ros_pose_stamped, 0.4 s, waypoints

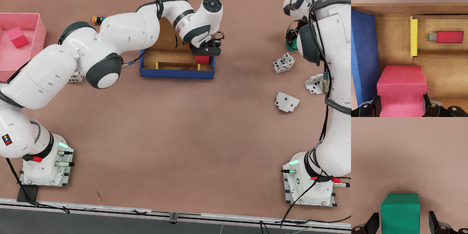R 622 -533 40, -1 -1 -100, 41 -91 0, 73. L 515 -84 57, 15 0 -99, -4 100 0, 56. Camera -302 3 1166, 39 1 -92, 7 -100 2
right_pose: {position: {x: 0.6223, y: -0.5333, z: 0.0399}, orientation: {x: 0.977, y: 0.211, z: -0.004, w: 0.003}}
right_gripper: {position: 0.0727}
left_pose: {position: {x: 0.5149, y: -0.0842, z: 0.0568}, orientation: {x: -0.021, y: 0.997, z: 0.000, w: 0.073}}
left_gripper: {position: 0.0564}

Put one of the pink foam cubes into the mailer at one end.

right_pose: {position: {x: 0.6208, y: -0.5319, z: 0.0420}, orientation: {x: 0.978, y: 0.210, z: -0.001, w: 0.004}}
right_gripper: {position: 0.0728}
left_pose: {position: {x: 0.5145, y: -0.0821, z: 0.0586}, orientation: {x: -0.024, y: 0.997, z: 0.000, w: 0.070}}
left_gripper: {position: 0.0162}
